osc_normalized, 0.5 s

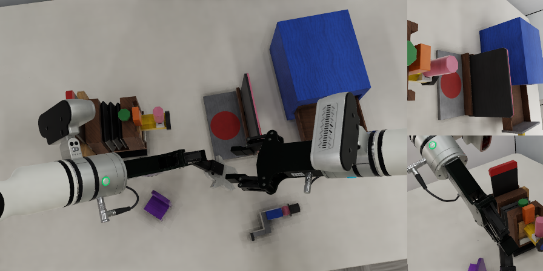R 311 -52 184, 17 79 -60, 93 -33 -17, 39. L 333 15 172, 17 -78 -60, -7 -62 78, 16. Camera 168 24 921, 26 -4 -97, -14 -99 0

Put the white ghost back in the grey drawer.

[0.011, 0.065, -0.057, 0.000, 0.000, 0.000, -0.31, 0.000, 0.000, 0.000, 0.000, 0.000, 0.000, 1.00]
